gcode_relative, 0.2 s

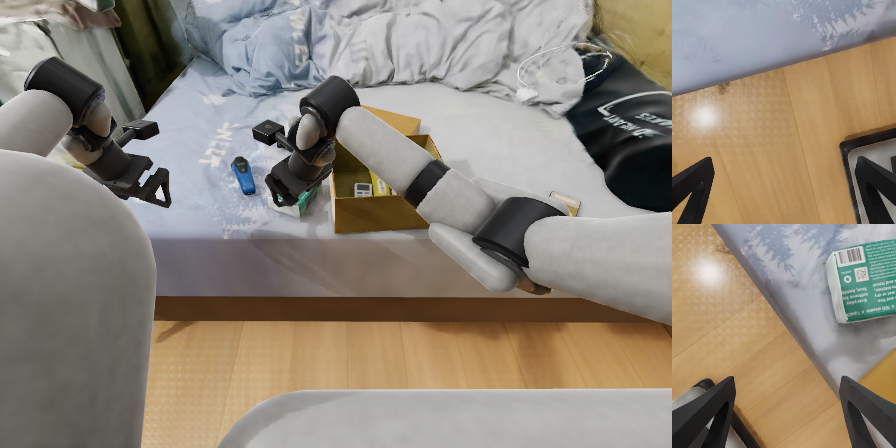R 565 147 175, 27 38 -88, 81 -59 0, 66. L 539 418 185, 25 -8 -97, -26 -97 1, 89. Base. Camera 65 59 602, 70 0 -72, 0 -100 0

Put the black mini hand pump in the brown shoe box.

T1 G91 G1 X0.0 Y0.0 Z0.0 A0.0 B0.0 C0.0 S65.4
M100 (base) 9.4 1.4 0.0
